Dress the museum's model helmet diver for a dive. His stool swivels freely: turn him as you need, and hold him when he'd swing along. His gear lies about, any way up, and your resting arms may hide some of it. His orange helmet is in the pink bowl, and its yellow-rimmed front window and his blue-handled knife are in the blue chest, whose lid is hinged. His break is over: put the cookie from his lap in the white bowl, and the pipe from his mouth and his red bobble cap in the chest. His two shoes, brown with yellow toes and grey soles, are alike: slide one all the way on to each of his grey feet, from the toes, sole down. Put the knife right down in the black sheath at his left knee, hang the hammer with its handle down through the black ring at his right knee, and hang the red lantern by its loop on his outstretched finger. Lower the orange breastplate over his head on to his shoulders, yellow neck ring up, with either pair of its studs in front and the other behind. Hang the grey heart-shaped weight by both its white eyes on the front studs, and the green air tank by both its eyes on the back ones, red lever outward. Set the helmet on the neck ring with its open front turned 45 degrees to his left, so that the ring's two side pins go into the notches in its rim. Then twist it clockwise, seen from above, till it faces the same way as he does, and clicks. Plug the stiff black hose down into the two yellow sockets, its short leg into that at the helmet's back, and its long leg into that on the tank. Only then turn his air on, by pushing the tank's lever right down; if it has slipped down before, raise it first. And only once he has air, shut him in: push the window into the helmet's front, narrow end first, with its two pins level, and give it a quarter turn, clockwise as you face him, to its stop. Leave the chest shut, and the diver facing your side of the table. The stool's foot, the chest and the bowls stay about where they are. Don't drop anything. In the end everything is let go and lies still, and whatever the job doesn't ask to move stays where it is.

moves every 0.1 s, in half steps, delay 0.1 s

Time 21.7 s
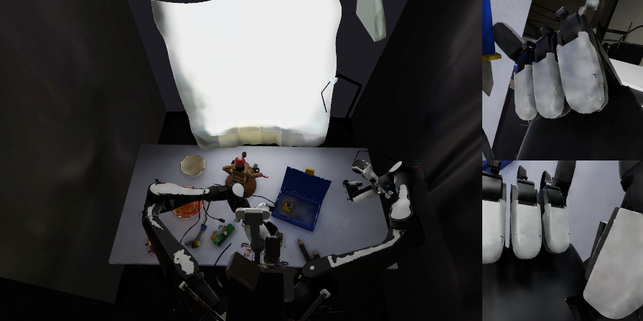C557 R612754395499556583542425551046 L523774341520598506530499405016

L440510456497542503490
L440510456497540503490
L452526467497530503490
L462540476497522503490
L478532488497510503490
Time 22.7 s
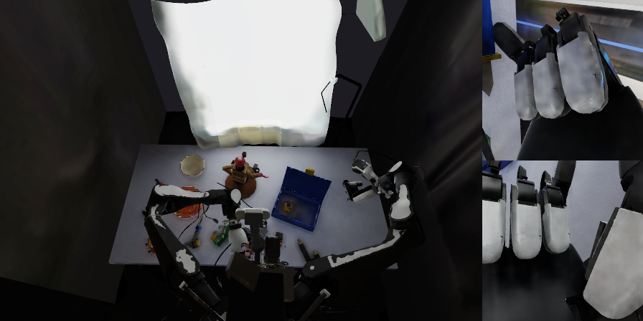C557 R612754395499556583542425551046 L509785331519598498497498400016

L500520497
L500518497
L500520497
L499520499
L499518499
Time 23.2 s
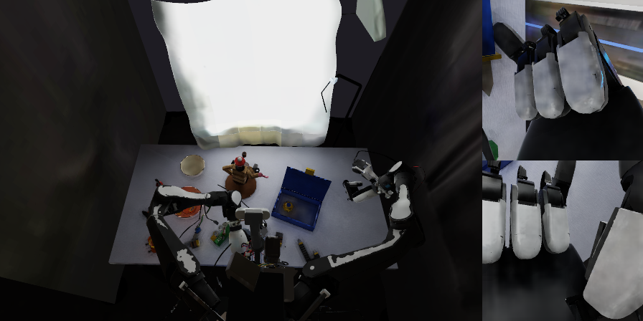C557 R612754395499556583542425551046 L509789331519598498497498400016

L500510497
L500506497
hold
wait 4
L500502500500500500526
L500500500500500500526
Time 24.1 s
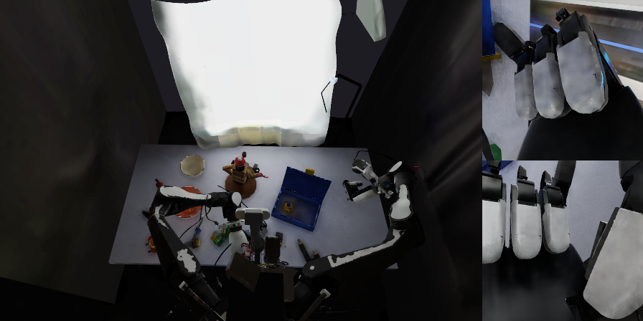C557 R612754395499556583542425551046 L509791331519598498497498400016

L500500500500500500519
L500500500500500500512
L500500500500500500508
L500500500500500500506
L500500500500500500505
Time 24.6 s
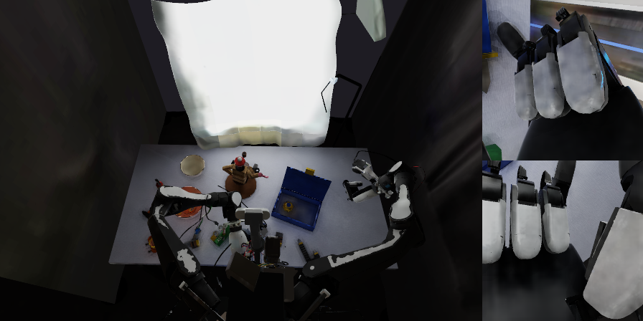C557 R612754395499556583542425551046 L509791331519598498497498400031

L500500500500500500505
hold
L497486500
L494472500
L492446500
L487426505
L490446505
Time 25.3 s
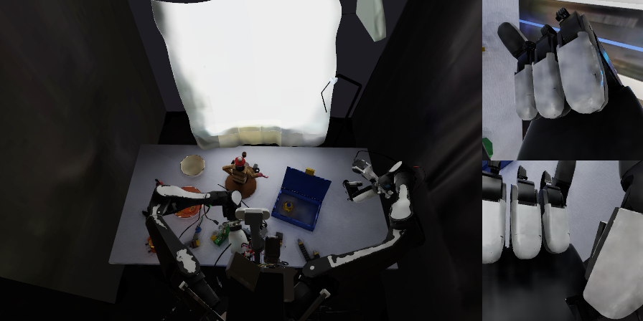C557 R612754395499556583542425551046 L508783330519598497496498400033

L493476505
L494498503
hold
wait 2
R482498475492504503500 L495494512500490503500
R463494452485506505500 L491490522500480503500
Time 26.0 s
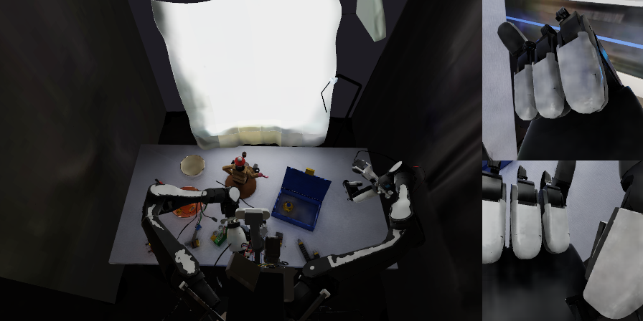C557 R612754395501557582543426551046 L507780330519598497497498400033

R447488437483504509500 L487486529500472503500
R466486460492502509500 L489490520500482503500
R466488460492502506500 L487490520499482501500
R460492455487506505500 L488488525497476503500
R443490444488504508500 L486484527497472503500
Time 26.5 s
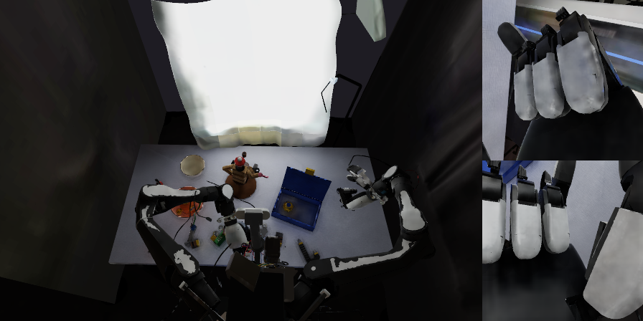C557 R602754383502568574549435558046 L505777336517599500516497401033

R460490463492500506500 L488490519500482503500
R456492471492502506500 L487490518500482503500
R445494474490508507500 L487490520497476503500
R425494466491508510500 L487486523497472503500
R417492481489508512500 L483486525499472504500
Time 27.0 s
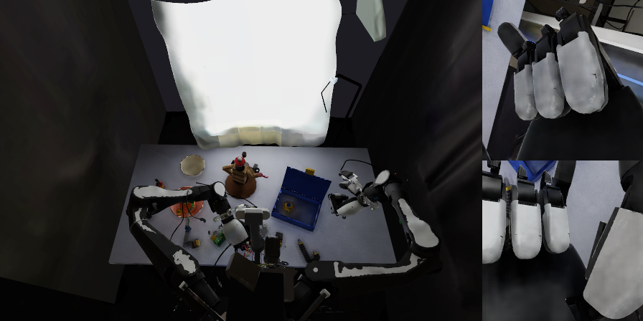C557 R592753376503574567556443561046 L503775340514599501532497405033

R415490498489508512500 L482486522500472503500
R414486510492508514500 L484486520499470501500
R412484519492508514500 L482486519497470503500
R413482523492506514500 L482486519497470503500
R413478529493506513500 L482486519499472504500
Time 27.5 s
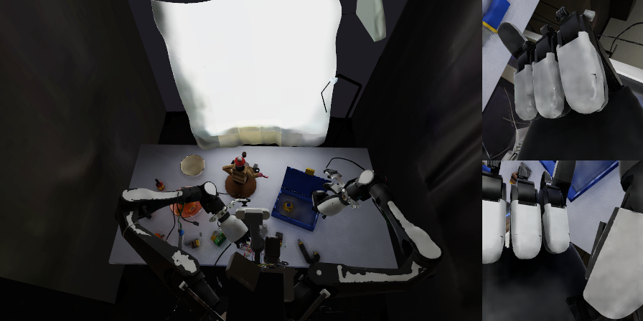C557 R573751377503582557569457558046 L499771345512599503555496417033

R443486521498502509500 L486492512499482504500
R443482521498500509500 L489490512499482501500
R440480524492506506500 L489488515499478501500
R425472531492508509500 L484486518499472504500
R441480522498502509500 L488492513500482503500
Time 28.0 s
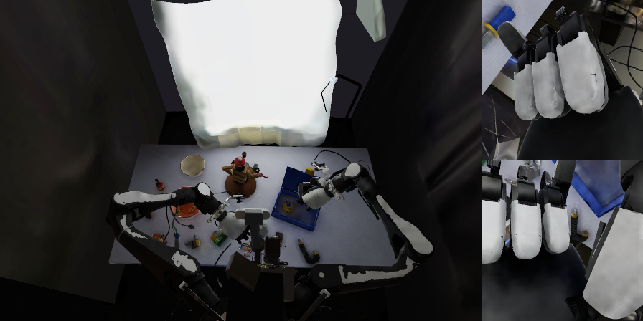C557 R561748381503586551574464557046 L497769348509600503568496427033

R443480521499502507500 L488490513499482501500
R441478522492506506500 L486488515497476503500
R427470526490506507500 L482486519497472503500
R441476519496502507500 L488492513499482501500
R443478518497502506500 L486492515499482501500
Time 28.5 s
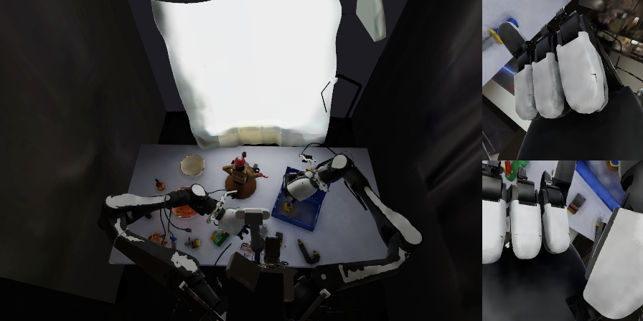C557 R546742387500589545579473554045 L494766352506600503581497441033

R438476519490506505500 L486488515497478503500
R426470524489506506500 L482486519499472504500
R443478518497502506500 L489490515500482503500
R443478518496502504500 L489488515499482501500
R440478521490506505500 L489486517499478501500
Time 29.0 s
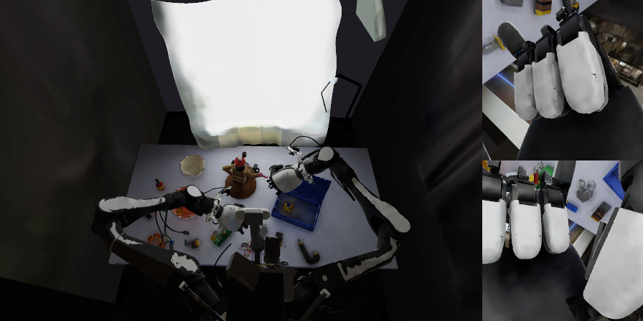C557 R535738390500593537583479551045 L491764355503600502589498455033

R425472526489506506500 L485484522499472501500
R443478518495502506500 L489488515501482501500
R444480519496504504500 L488488513501482501500
R442480525490508505500 L488486516499476501500
R428474531490510507500 L484484520499472501500
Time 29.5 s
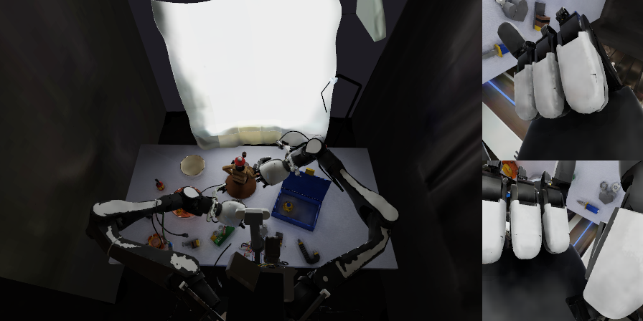C557 R524734394499595530587486548045 L489762358501600501595499470033

R446480521495504506500 L489488515500482500500
R444482519495504506500 L488490513500482500500
R439480525490508505500 L485488513499478501500
R428476534489510506500 L482486516497472503500
R443480521495504506500 L488490513500482500500
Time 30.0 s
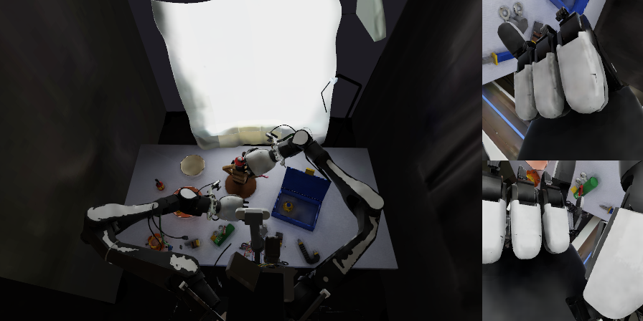C557 R509730401497598521591494541045 L485759362499600499600501491033

R443486518496504504500 L495494506501494499500
R441488519490508505500
R439488525490510505500
R455508516496504504500
R476524508
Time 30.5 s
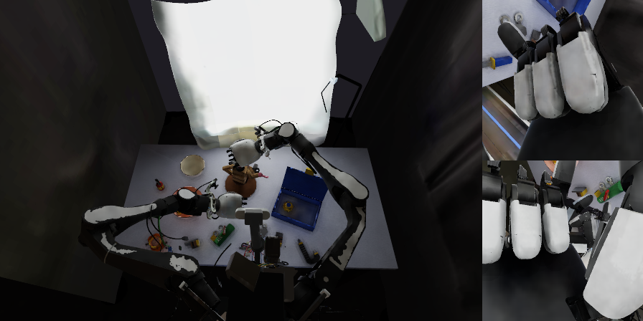C557 R498727405494598517593500536045 L484759363500600501600500494033

R493534505
R502532504
R502522504
R497516503
R497514503
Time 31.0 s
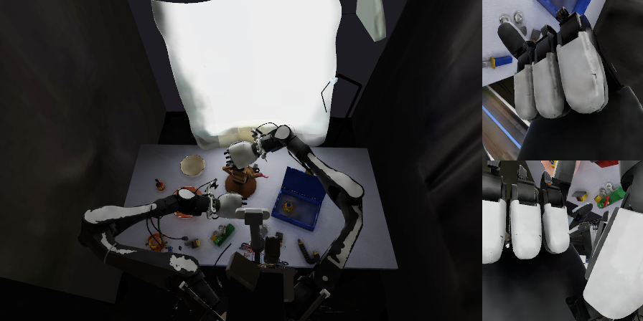C557 R497733406494598516593500536045 L484759363500600500600500494033

R497516503
R497516503
R500516503
R499510501
hold
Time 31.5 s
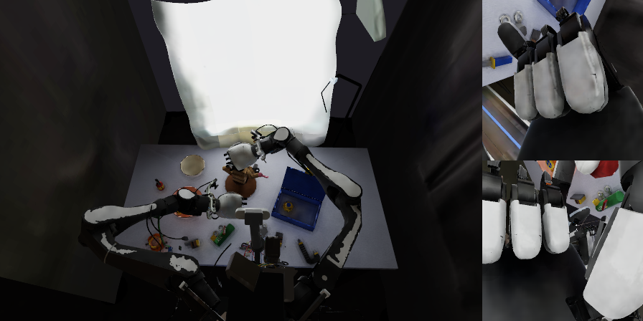C557 R496736407494598516593500536045 L484759363500600500600500494033

R499500501500500500460
R499500501500500500460
R501500501500500500470
R504506498500500497488
R503504500500500497488
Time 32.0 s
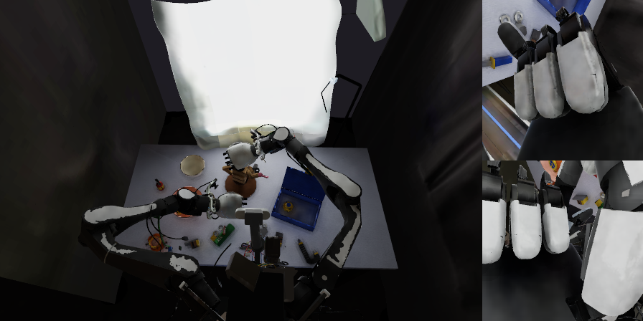C557 R495735407492598517593501536016 L484759363500600500600500494033

R501504499499500499488
R501504499
R503504500
R503504500
R501504499
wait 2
R500484500
R500464500
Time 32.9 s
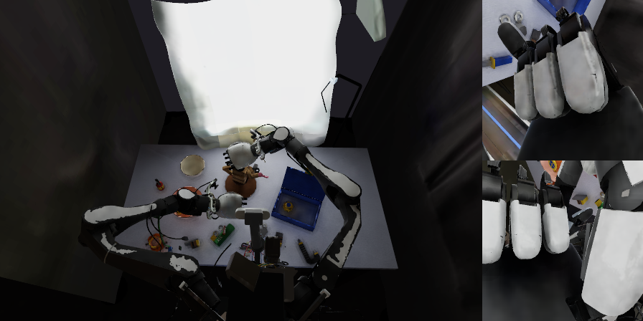C557 R495735407493598516593501536015 L484759363500600500600500494033

R500430500
R499404501
R498426496508508518490
R501462490511516529490
R521502471508524529490
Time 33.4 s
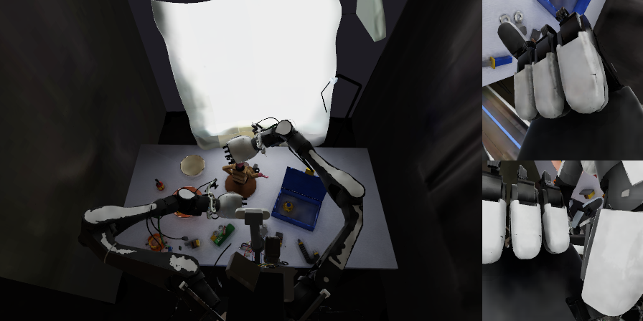C557 R495724406488598518594506532015 L484759363500600500600500494033

R540520463507532528490
R546520456504536528490
R549520450501538525490
R552528450499542518490
R553536451498542511490
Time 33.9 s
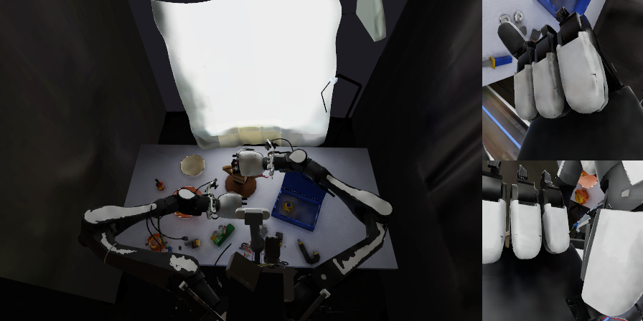C557 R504732396476593527597523507015 L484759363500600500600500494033

R538524467497528506490
R537528474494524500490
R543536480494526497490
R547544475493528496490
R554542474491526495490
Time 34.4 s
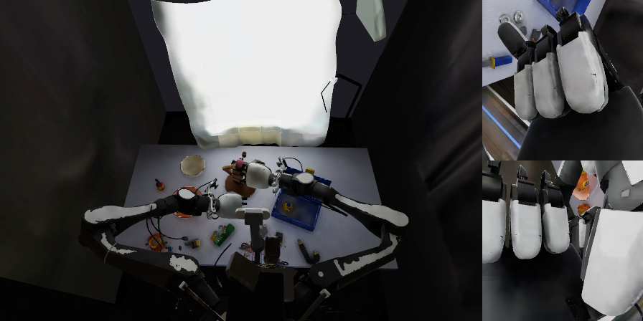C557 R514742389483594530596522485015 L484759363500600500600500494033

R560536471488524492490
R564534472488524492490
R543518486494516495490
R546514480491516498490
R557510477493516496490
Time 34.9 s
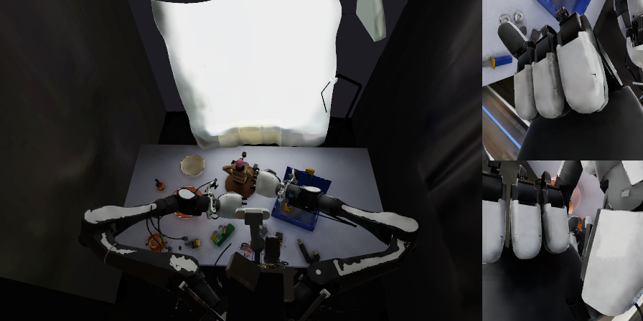C557 R525749384493596526594515470015 L484759363500600500600500494033

R567514469490520496490
R549508482496514496490
R549512482491514498490
R557516479491516498490
R568520476491520498490
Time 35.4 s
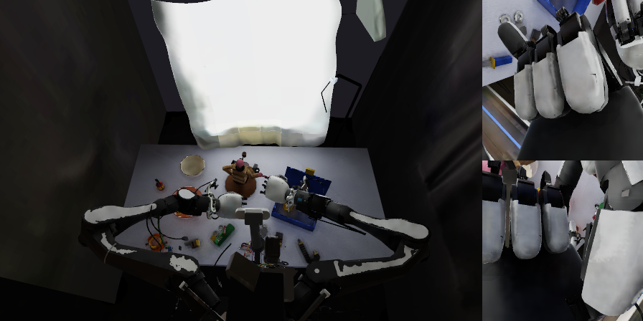C557 R539754378500598520591508459015 L484759363500600500600500494033

R550514484493516499490
R545520493494512500490
R551530501496512499490
R561542502494516497490
R545530504496514499490
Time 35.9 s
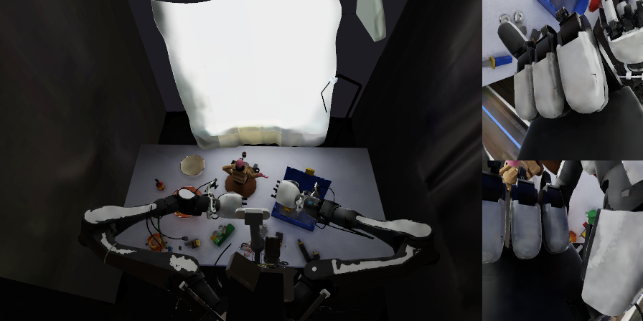C557 R550760375504599515587505450015 L484759363500600500600500494033

R541528508499512499490
R547532514500512497490
R559542513498516496490
R543528510500512497490
R530536509501508499490
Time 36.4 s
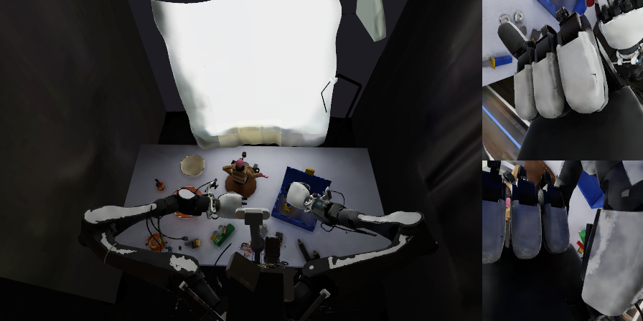C557 R565769377510599513581499441015 L484759363500600500600500494033

R526544510503506497490
R519542506500506500490
R506540503
R497536506
R493534505
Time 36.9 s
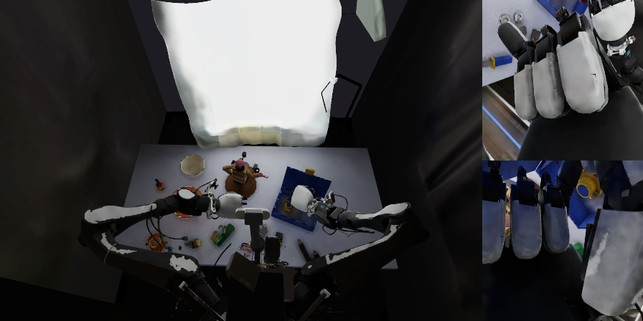C557 R569778378511598514579499439015 L484759363500600500600500494033

R494530503
R494522503
R496518504
R495514506
R495514506
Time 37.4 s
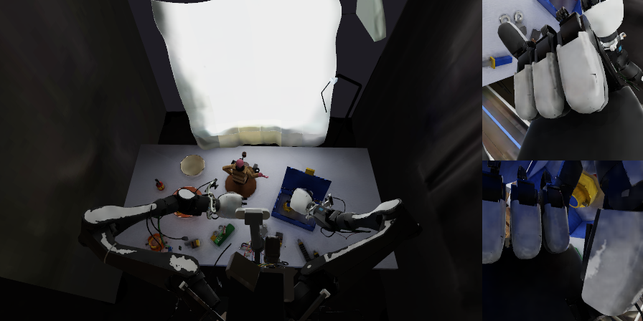C557 R568784377511598513580499439015 L484759363500600500600500494033

R496514507
R497512506
R497506506
R497500506
R497498506
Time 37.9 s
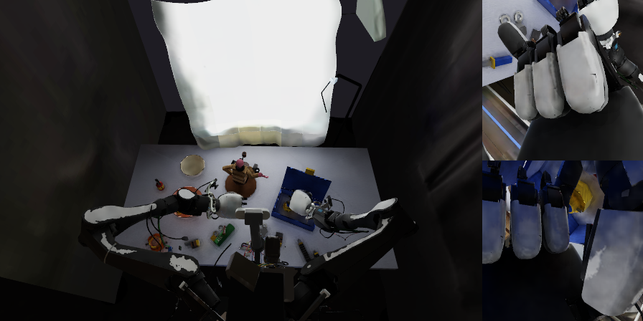C557 R568787377511598514580499439015 L484759363500600500600500494033

R497498506
R497498506
R497498506
R497498506
R497498503
hold
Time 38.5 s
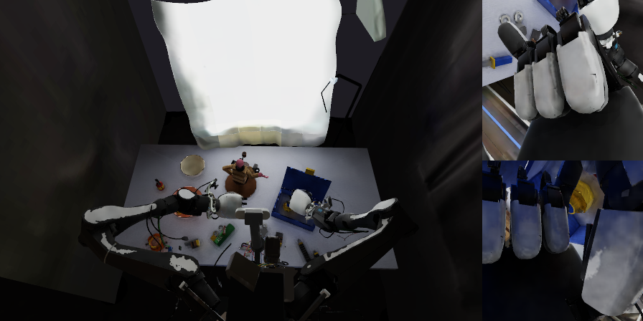C557 R568787378511598514579500439015 L484759363500600500600500494033

hold
R499498501500500500526
R499498501500500500526
R500500500500500500521
R501500499500500500513
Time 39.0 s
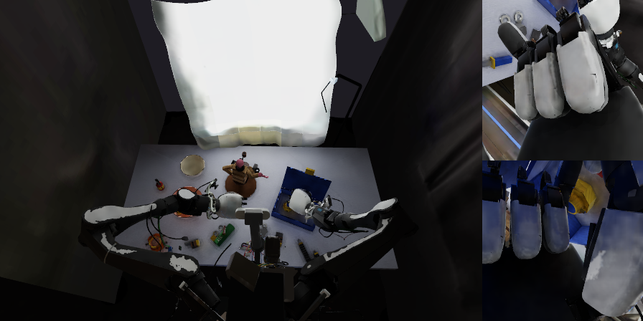C557 R568786378511598514579500439027 L484759363500600500600500494033

R501500499500500500509
R500500500500500500507
R500500500500500500506
R500500500500500500505
R500500500500500500505
R499486499500500500505
R497472497500500500505
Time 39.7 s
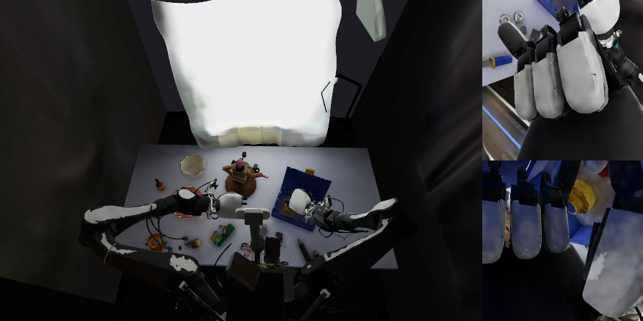C557 R568786378511598514579500439030 L484759363500600500600500494033

R495446493501500499505
R494426492501500499505
R497444494503502500505
R504470501503502500505
R504494498500500500505
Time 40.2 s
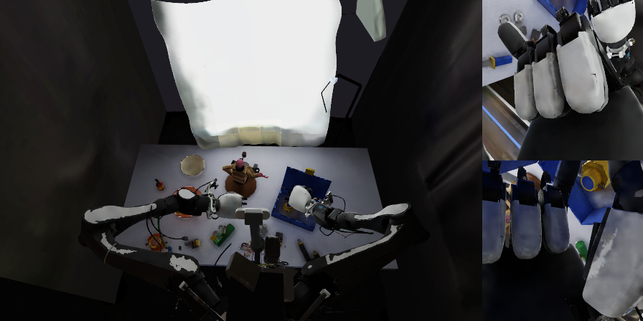C557 R567775377511598515579501438031 L484759363500600500600500494033

R501500499500500500505
R500500500500500500505
R499500499500500500505
R466470501493502510505
R429442503487504520505
R413416520488506525506
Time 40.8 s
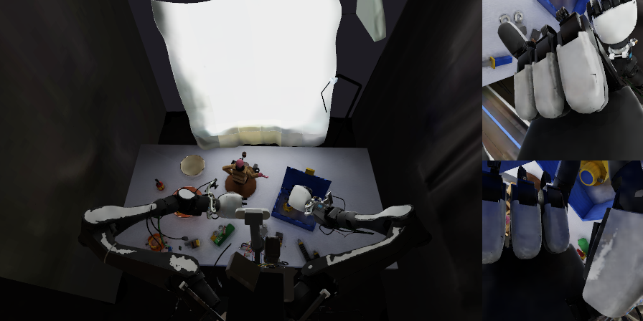C557 R563774376507599508577500437031 L484759363500600500600500494033

R415412527488510525506
R423418548487512523507
R423426562485514525506
R436440572491512516507
R443452565492510514506
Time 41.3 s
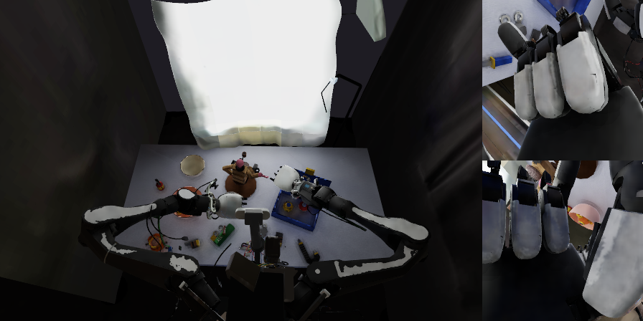C557 R543754386485599496569507428033 L484759363500600500600500494033

R447458557491510513506
R466474537495504506505
R463474540496504507507
R455472543489510512506
R450466554489512512506
